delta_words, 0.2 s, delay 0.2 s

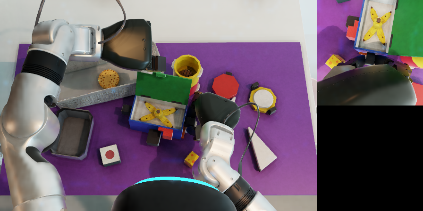R 59 818 285, -50 87 3, 3 -1 100, 16, tips -30 73 133, -27 95 125, -56 41 57. L -50 693 360, 6 97 24, 99 -2 -16, 30, tips 3 64 132, 5 101 135, 44 42 57. Camera 855, -1 93 37, 100 1 0

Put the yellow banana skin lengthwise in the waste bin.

R right 2 up 1 away 1 tipaway 0 close 16t500500500i500500500 L left 4 down 13 near 64 tipaway 7 cw 4 tipright 3 open 6t500500500i500499500
